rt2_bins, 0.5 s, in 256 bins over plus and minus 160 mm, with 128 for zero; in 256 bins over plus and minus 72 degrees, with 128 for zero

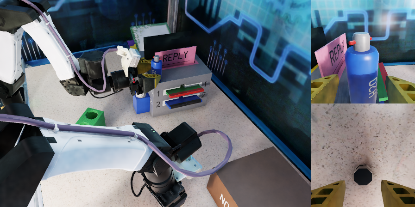R 339 -232 48, 24 5 -97, 22 -98 0, 41. L 443 96 179, 99 -8 7, -8 -100 -2, 56. Camera 160 -514 658, 32 67 -67, 91 -41 3

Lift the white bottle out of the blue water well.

0 129 128 128 128 128 128 139 96 130 129 128 128 128 98
